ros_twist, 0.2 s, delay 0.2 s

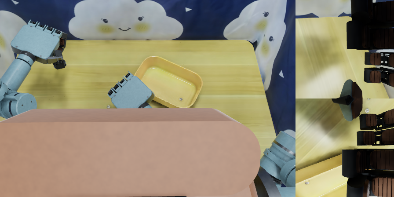R 366 47 83, 12 -20 -97, -95 -30 -6, 7, tips -70 -82 99, -69 -100 105, -45 -104 99, -14 -82 62, 5 -92 52. L 508 274 167, 2 15 -99, 100 9 4, 21, tips -72 82 101, -70 109 105, -48 122 106, -12 82 60, 8 91 52. Camera 8 -14 846, 44 -2 -90, -1 -100 1

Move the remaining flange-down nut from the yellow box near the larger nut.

right_twist: {linear: {x: -0.015, y: 0.040, z: -0.011}, angular: {x: 0.05, y: -0.17, z: 0.25}}
right_gripper: {position: 0.007}
right_thumb: {thumb_x: 0.000, thumb_y: 0.000, thumb_z: 0.000}
right_index: {index_x: 0.000, index_y: 0.000, index_z: 0.000}
right_middle: {middle_x: 0.000, middle_y: 0.000, middle_z: 0.000}
right_ring: {ring_x: 0.000, ring_y: 0.000, ring_z: 0.000}
right_little: {little_x: 0.000, little_y: 0.000, little_z: 0.000}
left_twist: {linear: {x: 0.000, y: 0.000, z: 0.000}, angular: {x: 0.00, y: 0.00, z: 0.00}}
left_gripper: {position: 0.021}
left_thumb: {thumb_x: 0.000, thumb_y: 0.000, thumb_z: 0.000}
left_index: {index_x: 0.000, index_y: 0.000, index_z: 0.000}
left_middle: {middle_x: 0.000, middle_y: 0.000, middle_z: 0.000}
left_ring: {ring_x: 0.000, ring_y: 0.000, ring_z: 0.000}
left_little: {little_x: 0.000, little_y: 0.000, little_z: 0.000}
